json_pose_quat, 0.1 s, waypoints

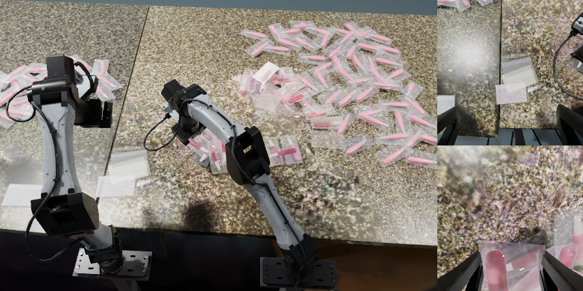R 413 74 66, 21 3 -98, 72 -68 13, 55. L 278 312 305, 46 1 -89, 2 -100 0, 98. Camera -357 -56 1102, 58 3 -81, 5 -100 0
{"right": {"position": [0.413, 0.074, 0.066], "rotation": [0.030, 0.911, 0.399, 0.101], "gripper": 0.055}, "left": {"position": [0.278, 0.312, 0.305], "rotation": [0.005, -0.972, -0.011, -0.234], "gripper": 0.098}}

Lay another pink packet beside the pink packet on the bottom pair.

{"right": {"position": [0.416, 0.075, 0.094], "rotation": [0.019, 0.910, 0.393, 0.127], "gripper": 0.049}, "left": {"rotation": [0.005, -0.972, -0.011, -0.235]}}
